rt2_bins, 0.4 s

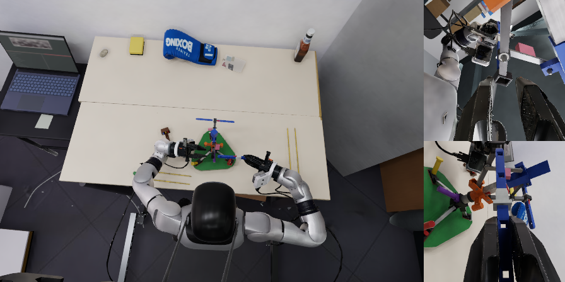R 233 -111 217, 44 86 -25, 50 0 87, 10. L 253 49 188, -15 -96 22, 83 0 56, 20. Camera -13 14 1079, 33 1 -94, 6 -100 1

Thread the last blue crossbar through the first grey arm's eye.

0 128 128 128 128 128 128 255 126 114 131 128 128 128 193
